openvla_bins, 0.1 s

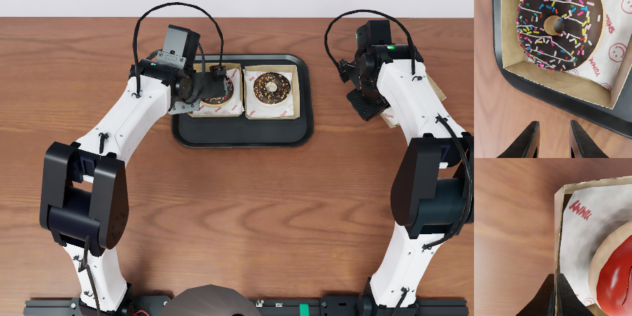R 311 -118 897, 32 16 93, 81 -56 -18, 3. L -113 -153 897, 3 -12 99, 14 98 11, 20. Camera 890, 1 -36 -93

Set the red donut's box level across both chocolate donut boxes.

117 128 127 128 124 119 0 124 124 126 130 127 126 55
